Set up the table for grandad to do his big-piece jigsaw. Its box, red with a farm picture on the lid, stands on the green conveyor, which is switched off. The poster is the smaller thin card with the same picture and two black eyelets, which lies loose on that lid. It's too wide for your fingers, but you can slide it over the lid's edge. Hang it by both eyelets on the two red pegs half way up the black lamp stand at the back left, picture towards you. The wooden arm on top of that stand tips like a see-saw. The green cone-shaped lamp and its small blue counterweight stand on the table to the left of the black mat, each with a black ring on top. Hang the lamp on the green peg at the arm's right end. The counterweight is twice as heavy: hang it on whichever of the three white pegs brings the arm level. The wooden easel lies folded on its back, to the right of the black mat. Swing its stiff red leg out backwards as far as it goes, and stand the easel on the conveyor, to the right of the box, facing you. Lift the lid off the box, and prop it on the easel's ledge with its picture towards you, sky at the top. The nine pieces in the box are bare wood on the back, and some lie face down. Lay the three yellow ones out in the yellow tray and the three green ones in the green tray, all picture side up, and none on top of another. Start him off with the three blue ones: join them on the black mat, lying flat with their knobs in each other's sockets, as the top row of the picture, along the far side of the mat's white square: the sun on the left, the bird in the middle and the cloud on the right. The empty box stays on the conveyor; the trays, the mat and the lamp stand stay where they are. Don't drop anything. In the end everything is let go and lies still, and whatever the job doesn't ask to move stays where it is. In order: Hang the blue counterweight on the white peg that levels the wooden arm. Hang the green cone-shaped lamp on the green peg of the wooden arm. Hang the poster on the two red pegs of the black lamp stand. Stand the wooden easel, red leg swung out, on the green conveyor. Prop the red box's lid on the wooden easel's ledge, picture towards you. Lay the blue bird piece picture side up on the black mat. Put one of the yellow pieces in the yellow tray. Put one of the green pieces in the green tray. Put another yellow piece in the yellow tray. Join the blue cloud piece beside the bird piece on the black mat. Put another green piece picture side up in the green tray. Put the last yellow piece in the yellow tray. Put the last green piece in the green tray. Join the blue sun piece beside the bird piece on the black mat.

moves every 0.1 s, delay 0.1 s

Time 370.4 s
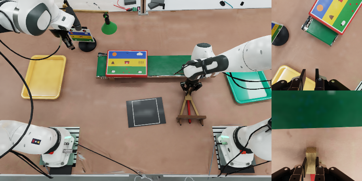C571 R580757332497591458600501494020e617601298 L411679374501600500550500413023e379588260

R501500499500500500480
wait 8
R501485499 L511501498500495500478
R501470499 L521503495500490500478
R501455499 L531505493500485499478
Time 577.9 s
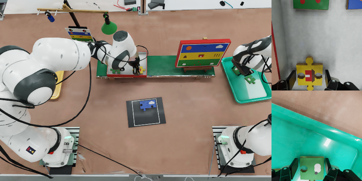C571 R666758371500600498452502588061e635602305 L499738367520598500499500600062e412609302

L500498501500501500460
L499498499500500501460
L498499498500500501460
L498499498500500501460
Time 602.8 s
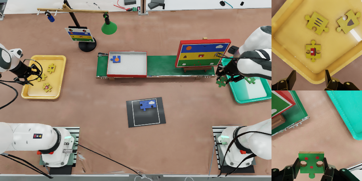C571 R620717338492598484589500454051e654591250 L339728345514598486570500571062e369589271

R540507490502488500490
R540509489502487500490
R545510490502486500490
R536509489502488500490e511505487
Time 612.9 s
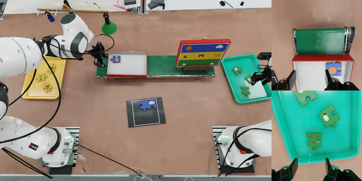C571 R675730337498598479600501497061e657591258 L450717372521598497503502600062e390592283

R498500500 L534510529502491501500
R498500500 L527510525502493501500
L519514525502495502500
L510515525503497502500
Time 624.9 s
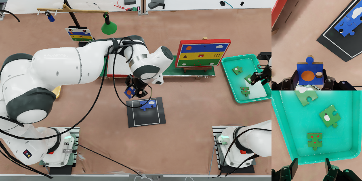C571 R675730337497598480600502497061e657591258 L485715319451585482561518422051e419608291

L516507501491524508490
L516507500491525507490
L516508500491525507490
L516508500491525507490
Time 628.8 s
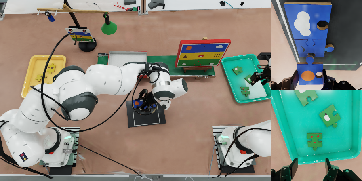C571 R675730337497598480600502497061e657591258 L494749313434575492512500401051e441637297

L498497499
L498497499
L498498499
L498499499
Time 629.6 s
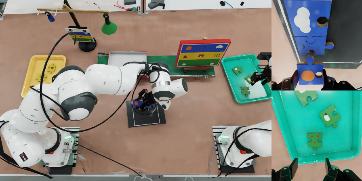C571 R675730337497598480600502497061e657591258 L493748313434574493511500401051e441636297

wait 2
L502502499
L502504497500501500490
L502504497
L502504498
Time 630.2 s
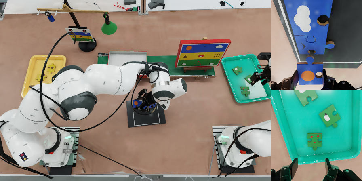C571 R675730337497598480600502497061e657591258 L493748313433574493511500401051e441636297

L503504499
L503504500
L503505500
L503507500
L503508500
L503509501
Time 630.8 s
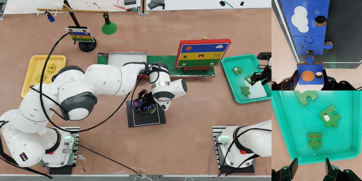C571 R675730337497598480600502496061e657591258 L493748312434574493511500401051e441636297

L503508501
L504507502
L505506503
L506505503
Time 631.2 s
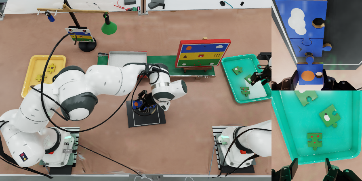C571 R675730337497598480600502496061e657591258 L493750312433574492511500401051e441636297

L506505504
L506505504
L506505504
L505505504
L505504504
L505504504
L503503503
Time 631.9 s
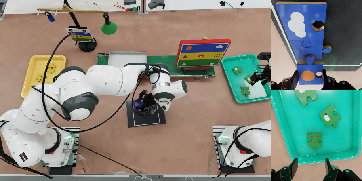C571 R675730337497598480600502496061e657591258 L494750312434575493511500401051e442637297

L501502502
hold
L498498500
L498498500
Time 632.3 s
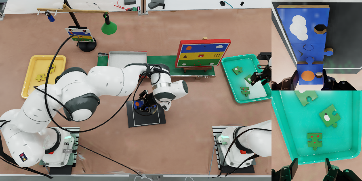C571 R675730337497598480600502496061e657591258 L495751313434575493511500401051e442639297

L498498500
L498498500
L499498500500500499490
hold
L499499500501500498490
hold
L500499500501500497490
L500499500501500496490
L499500500501500496490
L498499500501499496490
L497499500500499497490
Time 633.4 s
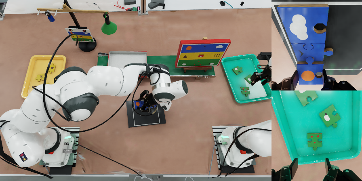C571 R675730337497598480600502497061e657591258 L495752313436577494510501401051e441637297

L498499499500499497490
L499500498
L501501497500499497490
L502502497500499497490
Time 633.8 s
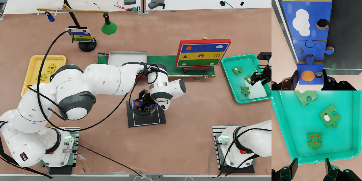C571 R675730337497598480600502497061e657591258 L494751313438578494511501401051e439634297

L502502498500499496490
L502502498500499495490
L501503498500499494490
L500503498500500494490
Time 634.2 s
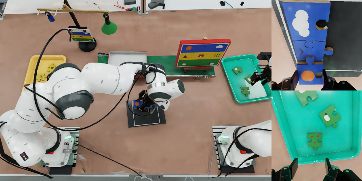C571 R675730337497598480600502497061e657591258 L495752313442581495511501401051e438631298

L499502498500500494490
L499502499500500493490
L500502499500499493490
L500502499501499492490
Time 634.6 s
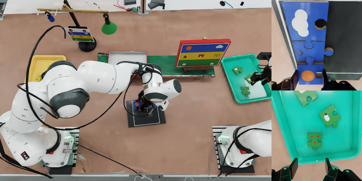C571 R675730337497598480600502497061e657591258 L494753313448585495511501401051e435627298

L500502499501499492490
L500502499501500492490
L500502500501500492490
L500501500501500492490
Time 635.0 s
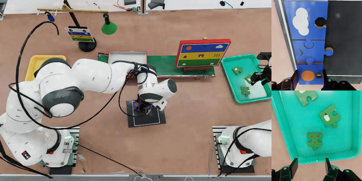C571 R675730337497598480600502497061e657591258 L494754312455589496511501401051e431623298

L501501501501500492490
L501501501501500492490
L501501501501500492490
L502501502501500492490
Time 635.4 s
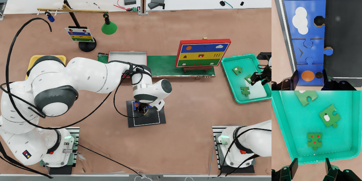C571 R675730337497598480600502497061e657591258 L494755312462593496512501401051e428619298

L502501502501500492490
L502501502501500492490
L502501502501500492490
L502501502502500492490
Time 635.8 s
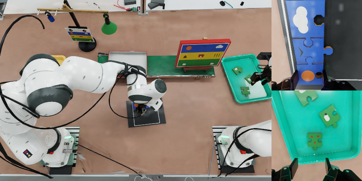C571 R675730337497598480600502497061e657591258 L494756312470595497512500401051e425615297

L502500503501500494490
L503499503501500497490
L503499503
L506498504
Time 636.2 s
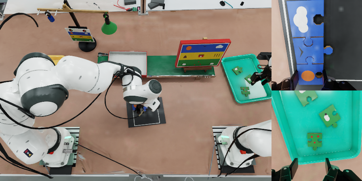C571 R675730337497598480600502497061e657591258 L493757312474597497512500401051e423613297

L507498504
L507499504
L506499504
L506499503
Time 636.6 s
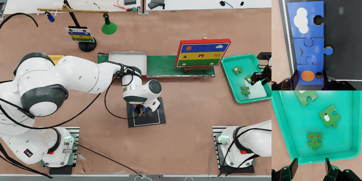C571 R675730337497598480600502497061e657591258 L493756312475597498512501401051e422613297

L504500502
L502501501
hold
L500502499
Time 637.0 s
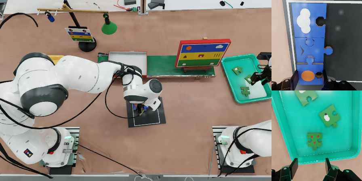C571 R675730337497598480600502497061e657591258 L494756313475597498512501401051e423613297

L500502499
L500502499
L500502499
L500502499
L500502499
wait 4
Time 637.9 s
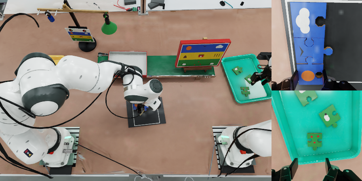C571 R675730337497598480600502497061e657591258 L494756312475597497512500401051e423614297

hold
hold
L500499500500500500514
L500499500500500500511
L500499500500500500511
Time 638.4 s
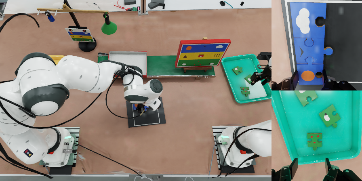C571 R675730337497598480600502497061e657591258 L494756312475597497512501401053e423614297

L500500500500500500508
L499500500
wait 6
L499476500
L499453500
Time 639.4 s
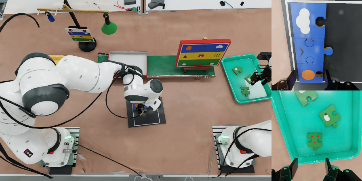C571 R675730337497598480600502497061e657591258 L494756313474597498512501401062e422613296

L499430500
L499414499
L491409501499499498500
L483411503499497497500
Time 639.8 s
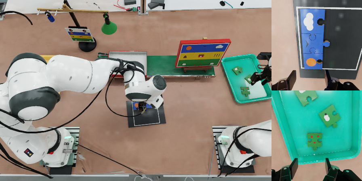C571 R675730337497598480600502497061e657591258 L496737313473596499512503401062e417606291

L470433508499493497500
L460455512499491496500
L452473514499489496500
L460487508498492496500
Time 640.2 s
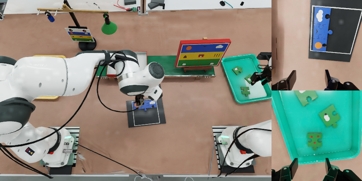C571 R675730337497598480600502497061e657591258 L488719318475597499521504402062e407598282

L461492509499491495500
L462493511500490493500
L458493514501488493500
L465493512501490493500
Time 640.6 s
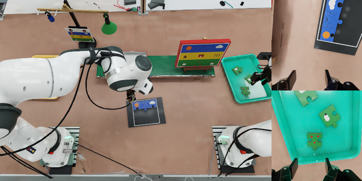C571 R675730337497598480600502497061e657591258 L477718322476597497531504405062e401594277

L464492514501490493500
L463491514501490492500
L459491516501488492500
L466492513501491492500
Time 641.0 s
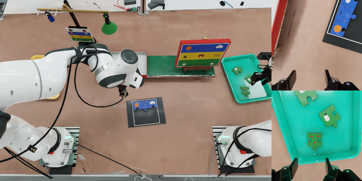C571 R675730337497598480600502497061e657591258 L468716326478598496540505408062e396591273

L465492514502490492500
L464491514503489492500
L460491516503488492500
L468492513502490492500
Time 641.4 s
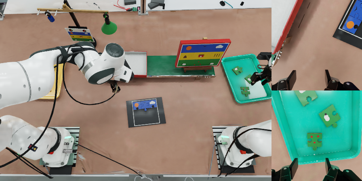C571 R675730337497598480600502497061e657591258 L455715332482598496551506414062e390589267

L466492514502490492500
L465491515503489492500
L461491517503488491500
L469492513503491492500
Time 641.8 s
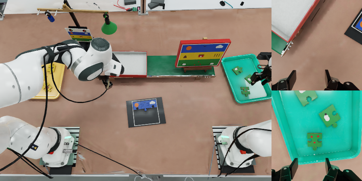C571 R675730337497598480600502497061e657591258 L446714336484599495560506420062e387589263

L467492514503490492500
L466492514503489492500
L462491517504488491500
L470492514503491491500
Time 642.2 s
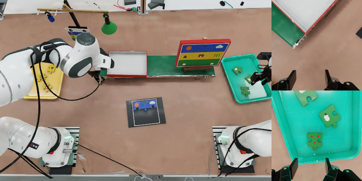C571 R675730337497598480600502497061e657591258 L435712341487599496568505427062e384588259

L468492514504490491500
L467491515504489492500
L465491516504488492500
L471492513504490492500
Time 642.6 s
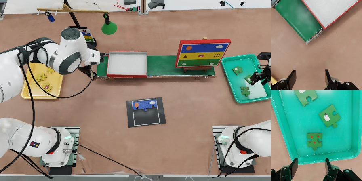C571 R675730337497598480600502497061e657591258 L425711346491600496576505435062e381588257

L474493512504492492500
L479493510504493492500
L481493509504494493500
L484493508503494493500
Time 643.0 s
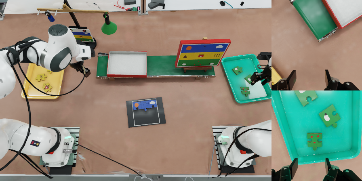C571 R675730337497598480600502497061e657591258 L415710351494600497582504443062e379588255

L487494507503495493500
L490494506503496494500
L492495505503497494500
L493495504503498494500
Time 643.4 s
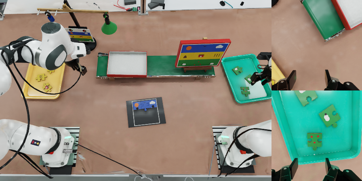C571 R675730337497598480600502497061e657591258 L411710353495600497585503447062e379588255

L493495505504498494500
L492494505504498494500
L494494504504498494500
L497495502503499494500
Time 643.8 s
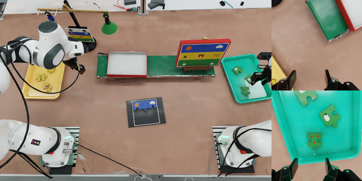C571 R675730337497598480600502497061e657591258 L408709354496600498586502449062e378588255

L499495500503499495500
L501496500503500495500
L501496500503500495500
L501496500503500495500
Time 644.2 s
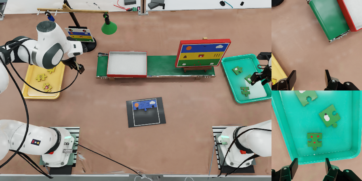C571 R675730337497598480600502497061e657591258 L408709354497600498586502450062e378588254

L500496499503500496500
L499496499502500497500
L499497499
hold
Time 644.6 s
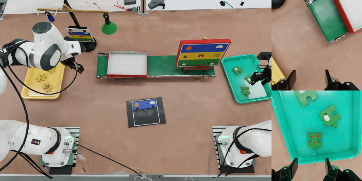C571 R675730337497598480600502497061e657591258 L408708354500600501587500450062e378588252

hold
L501502501
L501502501
L501502501
L501502501
L501502501
L501502501
L501502501
L501502501
L501502501
L501502501
L501501502
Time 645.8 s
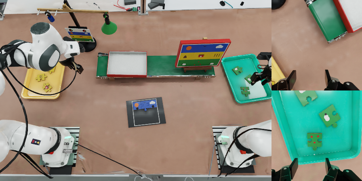C571 R675730337497598480600502497061e657591258 L408708354501600501587500450062e377588251

L502501502
L502500502
L502499502
L501498502
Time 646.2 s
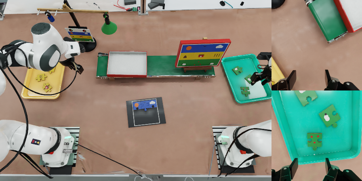C571 R675730337497598480600502497061e657591258 L408709354501600501587500450062e377588251

L501498501
hold
hold
hold
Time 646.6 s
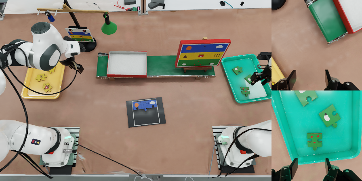C571 R675730337497598480600502497061e657591258 L408708354501600501587500450062e377588251

hold
hold
hold
hold
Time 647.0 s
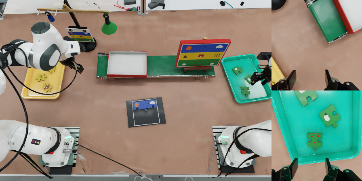C571 R675730337497598480600502497061e657591258 L408708354501600501587500450062e377588251

hold
hold
hold
hold
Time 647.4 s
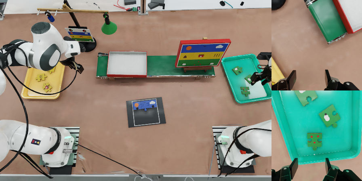C571 R675730337497598480600502497061e657591258 L408708354501600501586500450062e377588251

hold
hold
hold
hold
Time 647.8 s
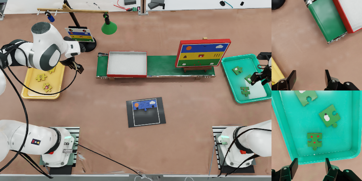C571 R675730337497598480600502497061e657591258 L408708354501600501586500450062e377588251

done
